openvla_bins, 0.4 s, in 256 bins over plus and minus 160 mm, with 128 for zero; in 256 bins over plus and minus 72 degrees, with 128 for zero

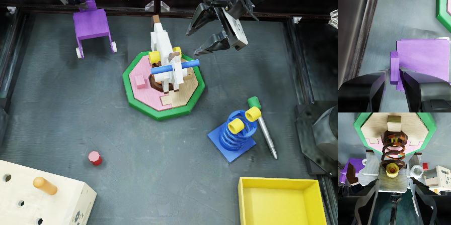R 57 -164 665, -73 44 52, 28 89 -36, 50. L -227 -292 759, 29 32 90, 26 88 -40, 12. Camera 699, 5 -44 -90

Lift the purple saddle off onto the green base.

128 128 128 128 128 128 214 128 130 132 128 128 128 0
